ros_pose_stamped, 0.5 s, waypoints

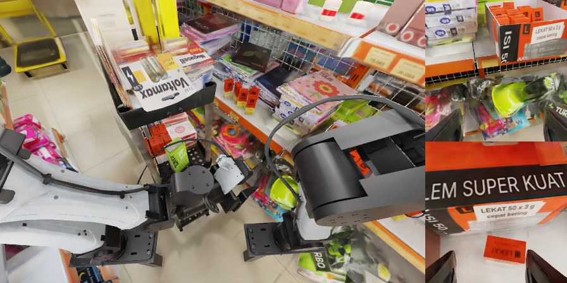R 51 -567 134, 35 -67 -65, -88 -48 2, 53. L 122 -120 131, 43 -87 -25, -90 -44 -1, 65. Camera -83 -7 546, 62 -6 -78, -5 -100 3
right_pose: {position: {x: 0.0505, y: -0.5673, z: 0.1336}, orientation: {x: 0.784, y: -0.460, z: 0.353, w: 0.222}}
right_gripper: {position: 0.0534}
left_pose: {position: {x: 0.1221, y: -0.1198, z: 0.1309}, orientation: {x: 0.670, y: -0.422, z: 0.521, w: 0.318}}
left_gripper: {position: 0.0650}

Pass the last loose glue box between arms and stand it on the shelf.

right_pose: {position: {x: 0.0454, y: -0.5865, z: 0.1389}, orientation: {x: 0.768, y: -0.485, z: 0.336, w: 0.249}}
right_gripper: {position: 0.0544}
left_pose: {position: {x: 0.1216, y: -0.1200, z: 0.1307}, orientation: {x: 0.670, y: -0.423, z: 0.521, w: 0.318}}
left_gripper: {position: 0.0661}
